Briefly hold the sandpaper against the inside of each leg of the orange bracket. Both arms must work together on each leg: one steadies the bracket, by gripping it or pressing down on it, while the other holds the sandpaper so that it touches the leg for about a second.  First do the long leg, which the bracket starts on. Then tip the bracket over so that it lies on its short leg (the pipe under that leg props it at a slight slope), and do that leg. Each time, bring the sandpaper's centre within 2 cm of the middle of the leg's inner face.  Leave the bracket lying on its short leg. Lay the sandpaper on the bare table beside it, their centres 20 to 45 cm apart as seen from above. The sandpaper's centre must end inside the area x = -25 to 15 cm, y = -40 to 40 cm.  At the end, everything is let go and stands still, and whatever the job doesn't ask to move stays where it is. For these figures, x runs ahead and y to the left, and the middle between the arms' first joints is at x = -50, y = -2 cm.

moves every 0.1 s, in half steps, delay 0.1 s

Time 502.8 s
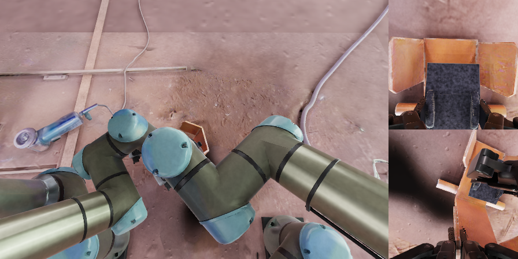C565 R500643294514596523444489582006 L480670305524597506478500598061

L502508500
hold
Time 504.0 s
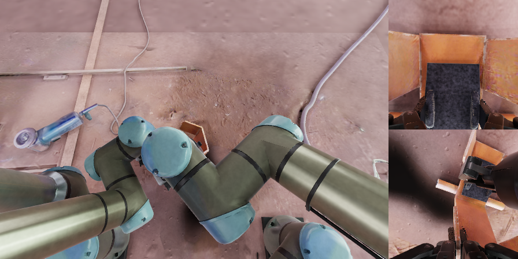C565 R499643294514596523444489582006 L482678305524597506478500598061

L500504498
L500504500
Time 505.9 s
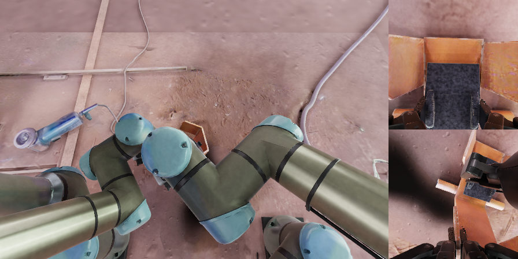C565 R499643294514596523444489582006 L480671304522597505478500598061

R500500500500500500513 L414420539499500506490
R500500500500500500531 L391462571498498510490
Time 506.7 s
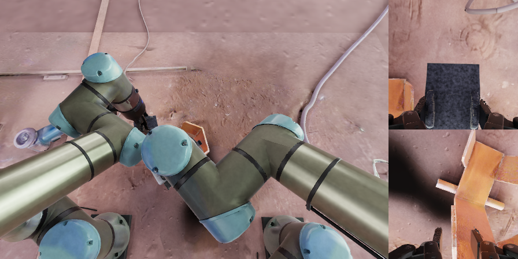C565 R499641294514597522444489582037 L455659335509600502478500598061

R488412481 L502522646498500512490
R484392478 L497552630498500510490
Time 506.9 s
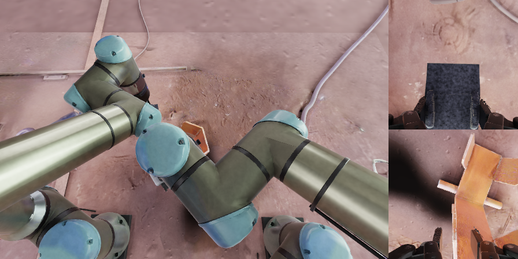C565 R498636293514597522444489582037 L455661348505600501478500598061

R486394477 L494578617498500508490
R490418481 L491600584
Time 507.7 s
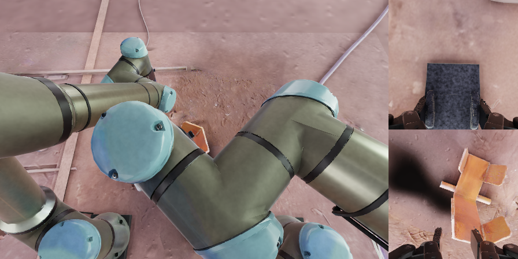C565 R496616288514597522444489582037 L452684371500600500478500598061

L501500504
hold
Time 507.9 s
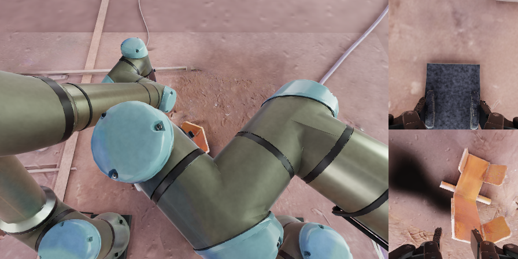C565 R496616288514597522444489582037 L452685372500600500478500598061

hold
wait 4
L500500500500500500521
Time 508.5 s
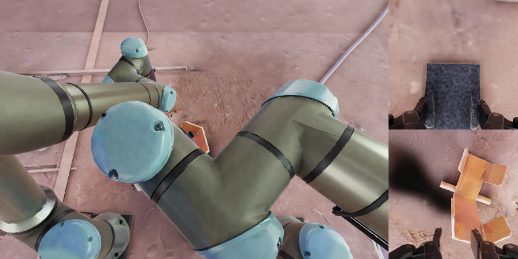C565 R496616288514597522444489582037 L452685372500600500478500598061

L500500500500500500521
L500500500500500500521
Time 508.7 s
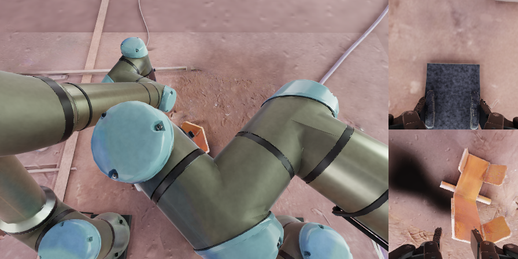C565 R496616288514597522444489582037 L452685372500600500478500598065

L500500500500500500514
hold
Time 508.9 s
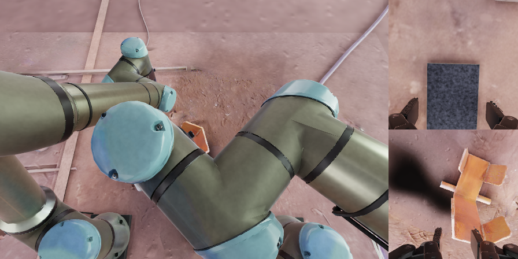C565 R496616288514597522444489582037 L452685372500600500478500598081

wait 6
L500484500
L500466500
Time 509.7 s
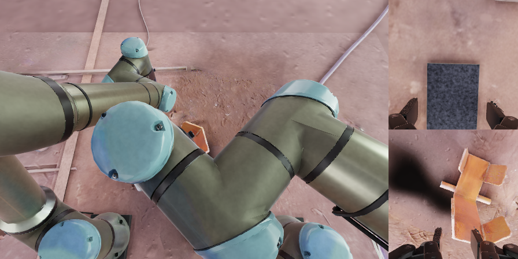C565 R496616288514597522444489582037 L452684372500600500478500598082

L500426500
L500400500
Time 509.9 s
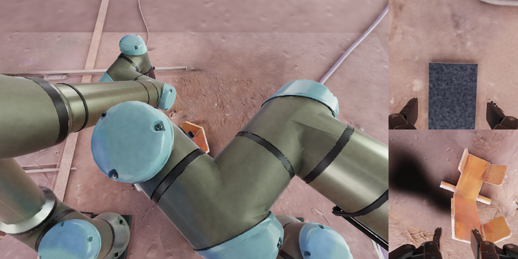C565 R496616288514597522444489582037 L452681372500600500478500598082

L502380500
L502382500
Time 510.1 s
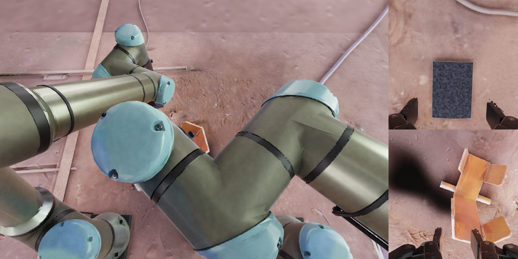C565 R496616288514597522444489582037 L452671372500600500478500598082

L500408500
L500434500
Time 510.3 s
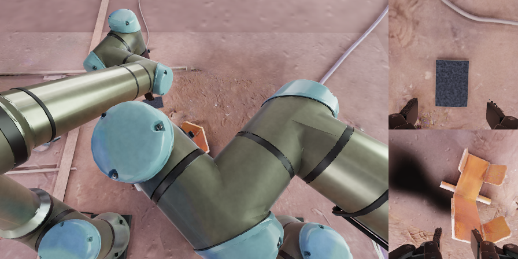C565 R496616288514597522444489582037 L452660372500600500478500598082

L500472500
L502488500
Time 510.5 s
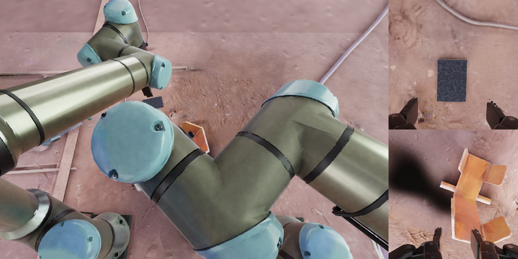C565 R496616288514597522444489582037 L452655372500600500478500598082

L500502500
hold
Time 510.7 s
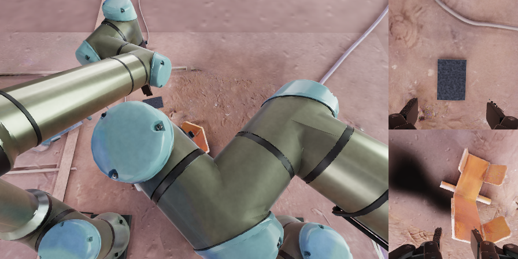C565 R496616288514597522444489582037 L452654372500600500478500598082

hold
hold
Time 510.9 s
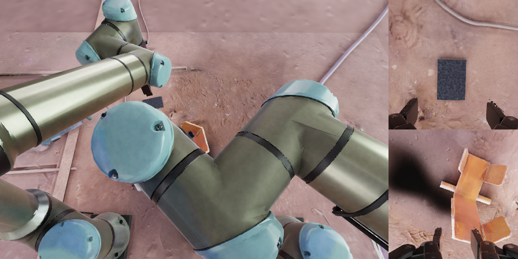C565 R496616288514597522444489582037 L452654372500600500478500598082

hold
hold
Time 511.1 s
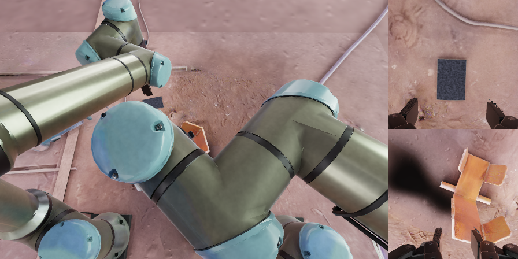C565 R496616288514597522444489582037 L452654372500600501478500598082

hold
hold
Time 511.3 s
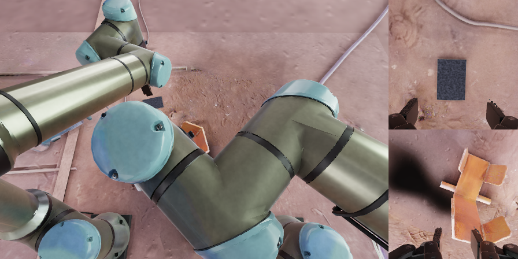C565 R496616288514597522444489582037 L452655372500600500478500598082

hold
hold
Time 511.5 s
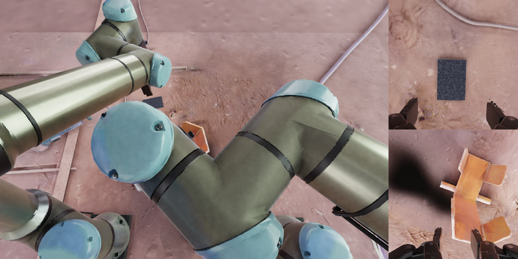C565 R496616288514597522444489582037 L452655372500600500478500598082

hold
hold
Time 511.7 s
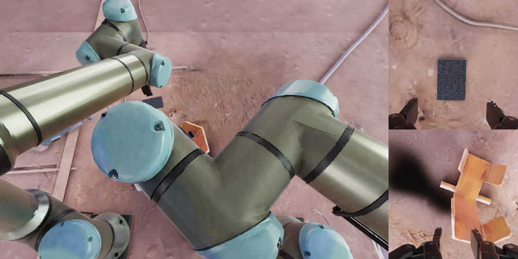C565 R496616288514597522444489582037 L452655372500600500478500598082

done
